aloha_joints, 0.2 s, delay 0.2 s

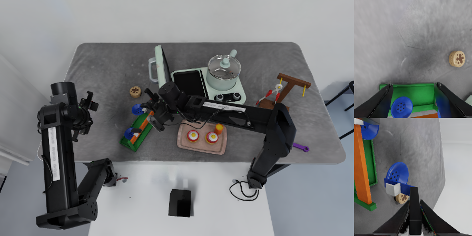R joints 60 96 74 -11 -4 -91, 249 138 197, 37 73 -58, 27 51 82, 11. L joints 13 47 64 -75 3 -59, 182 339 221, 49 10 -87, 84 -32 44, 46. Camera -177 5 860, 49 2 -87, 2 -100 -1
[0.233, 0.822, 1.111, -1.302, 0.055, -1.030, 0.52, 1.042, 1.682, 1.293, -0.193, -0.065, -1.595, 0.12]

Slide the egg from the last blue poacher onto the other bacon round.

[0.233, 0.822, 1.111, -1.302, 0.055, -1.030, 0.52, 1.040, 1.685, 1.226, -0.117, -0.063, -1.596, 0.00]
